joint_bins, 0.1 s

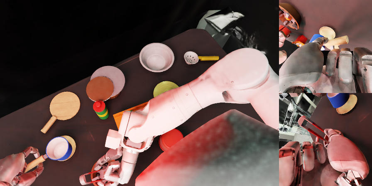R joints 88 -13 -23 88 125 -42 -19, 277 193 124, 23 91 -34, 97 -22 4, 33, tips -45 -76 199, -41 -115 198, -23 -78 100, -3 -80 92, 15 -86 82. L joints 56 -83 18 98 -95 5 1, 422 349 110, 3 -31 -95, 99 12 -1, 15, tips -39 89 191, -40 114 194, -19 78 98, 0 79 92, 19 85 82. Camera 203 79 817, 34 -20 -92, -51 -86 0

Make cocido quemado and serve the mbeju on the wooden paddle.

132 125 130 133 132 127 131 70 129 126 127 128 129 128 128 128 128 128 128 128 128 128 128 128 128 128 128 128 128 128 0 128 128 128 128 128 128 128 128 128 128 128 128 128 128 128
